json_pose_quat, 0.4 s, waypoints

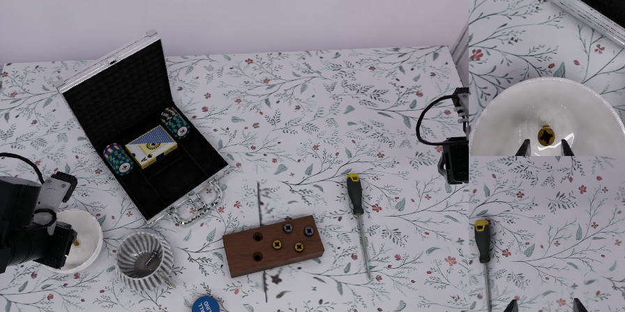R 344 -379 175, 33 0 -94, 1 -100 0, 44. L 290 295 69, 42 -15 -89, -34 -94 0, 23. Camera 17 -18 811, 50 1 -87, -3 -100 -2
{"right": {"position": [0.344, -0.379, 0.175], "rotation": [0.000, -0.986, -0.006, -0.168], "gripper": 0.044}, "left": {"position": [0.290, 0.295, 0.069], "rotation": [0.040, 0.959, -0.167, 0.226], "gripper": 0.023}}

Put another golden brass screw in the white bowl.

{"right": {"gripper": 0.045}, "left": {"position": [0.300, 0.230, 0.141], "rotation": [0.063, 0.941, -0.232, 0.238], "gripper": 0.033}}
